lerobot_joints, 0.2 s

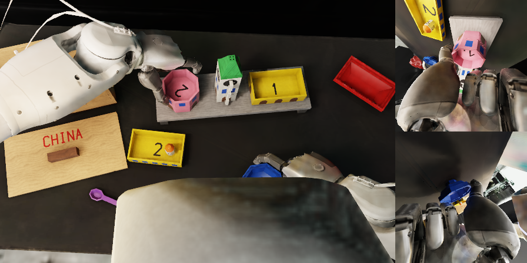R joints 80 -69 -31 116 -100 -20 -6, 286 -119 38, -10 49 -87, -98 -19 0, 91, tips -68 -38 200, -70 -147 200, -28 -75 100, -8 -78 93, 10 -86 82. L joints 90 -41 -12 76 -107 8 21, 498 108 101, -9 -15 -99, 80 -59 2, 89, tips -60 47 197, -60 152 197, -26 77 97, -6 79 93, 13 86 84. Camera 175 37 783, 30 2 -96, 6 -100 0
{"right_j1.pos": 80.4, "right_j2.pos": -68.7, "right_j3.pos": -31.3, "right_j4.pos": 115.5, "right_j5.pos": -99.9, "right_j6.pos": -20.1, "right_j7.pos": -6.4, "right_grip.pos": 96, "right_thumb_x.pos": -68.3, "right_thumb_y.pos": -37.7, "right_thumb_z.pos": 200.3, "right_index_x.pos": -70.0, "right_index_y.pos": -146.8, "right_index_z.pos": 200.3, "right_middle_x.pos": -28.3, "right_middle_y.pos": -74.8, "right_middle_z.pos": 99.6, "right_ring_x.pos": -8.3, "right_ring_y.pos": -77.8, "right_ring_z.pos": 93.4, "right_little_x.pos": 9.9, "right_little_y.pos": -85.7, "right_little_z.pos": 81.7, "left_j1.pos": 89.6, "left_j2.pos": -41.4, "left_j3.pos": -12.1, "left_j4.pos": 76.5, "left_j5.pos": -106.6, "left_j6.pos": 8.5, "left_j7.pos": 21.2, "left_grip.pos": 88, "left_thumb_x.pos": -59.6, "left_thumb_y.pos": 47.1, "left_thumb_z.pos": 197.2, "left_index_x.pos": -60.3, "left_index_y.pos": 151.8, "left_index_z.pos": 196.9, "left_middle_x.pos": -26.0, "left_middle_y.pos": 77.3, "left_middle_z.pos": 97.3, "left_ring_x.pos": -5.5, "left_ring_y.pos": 79.4, "left_ring_z.pos": 93.1, "left_little_x.pos": 13.1, "left_little_y.pos": 86.4, "left_little_z.pos": 83.9}

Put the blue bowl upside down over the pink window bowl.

{"right_j1.pos": 81.0, "right_j2.pos": -69.2, "right_j3.pos": -30.0, "right_j4.pos": 115.6, "right_j5.pos": -93.0, "right_j6.pos": -18.7, "right_j7.pos": -3.5, "right_grip.pos": 51, "right_thumb_x.pos": -68.5, "right_thumb_y.pos": -37.2, "right_thumb_z.pos": 200.2, "right_index_x.pos": -69.5, "right_index_y.pos": -146.1, "right_index_z.pos": 200.5, "right_middle_x.pos": -28.3, "right_middle_y.pos": -74.8, "right_middle_z.pos": 99.6, "right_ring_x.pos": -8.3, "right_ring_y.pos": -77.8, "right_ring_z.pos": 93.4, "right_little_x.pos": 9.9, "right_little_y.pos": -85.7, "right_little_z.pos": 81.7, "left_j1.pos": 89.5, "left_j2.pos": -43.9, "left_j3.pos": -10.4, "left_j4.pos": 79.0, "left_j5.pos": -103.0, "left_j6.pos": 8.9, "left_j7.pos": 20.9, "left_grip.pos": 91, "left_thumb_x.pos": -59.6, "left_thumb_y.pos": 47.2, "left_thumb_z.pos": 197.2, "left_index_x.pos": -60.2, "left_index_y.pos": 151.7, "left_index_z.pos": 196.9, "left_middle_x.pos": -26.0, "left_middle_y.pos": 77.3, "left_middle_z.pos": 97.3, "left_ring_x.pos": -5.5, "left_ring_y.pos": 79.4, "left_ring_z.pos": 93.0, "left_little_x.pos": 13.1, "left_little_y.pos": 86.4, "left_little_z.pos": 83.8}
